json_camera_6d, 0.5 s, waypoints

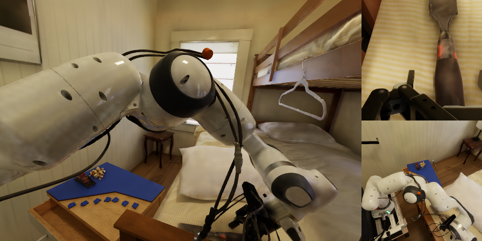R 179 407 506, -65 70 30, 16 -26 95, 78. Camera 538, 7 -97 -24
{"arm": {"position": [0.179, 0.407, 0.506], "rotation": [-0.746, -0.665, -0.051, 0.165, -0.258, 0.952], "gripper": 0.078}}

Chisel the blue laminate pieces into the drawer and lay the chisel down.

{"arm": {"position": [0.180, 0.408, 0.507], "rotation": [-0.749, -0.662, -0.039, 0.171, -0.250, 0.953], "gripper": 0.038}}
